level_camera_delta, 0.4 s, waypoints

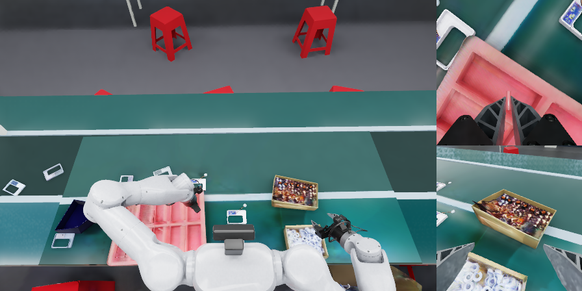R 423 1145 389, -32 60 74, 93 3 37, 82. L -145 1233 484, 11 99 9, 62 0 -79, 5. Camera 1316, -2 83 56, 100 2 0

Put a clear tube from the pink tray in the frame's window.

L657507467500556500495
